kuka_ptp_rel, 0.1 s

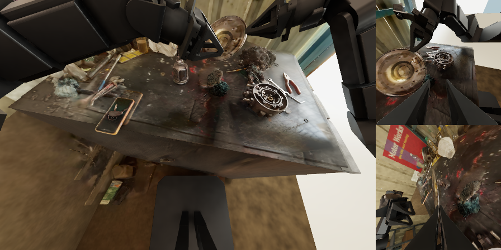R joints -58 42 32 -101 -108 -31 65, 615 -156 225, 36 81 -47, 36 -58 -73, 2. L joints 84 -35 -79 109 85 -10 -33, 515 -44 225, 15 -90 -42, -99 -13 -8, 33. Torso joints 40. Base. Camera 219 26 352, 50 0 -86, 0 -100 0

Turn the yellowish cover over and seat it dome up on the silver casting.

R: PTP_REL {A1 1.60, A2 0.52, A3 -1.00, A4 -0.02, A5 0.74, A6 5.30, A7 1.02}
R: GRIP(0.0)
L: GRIP(33.9)
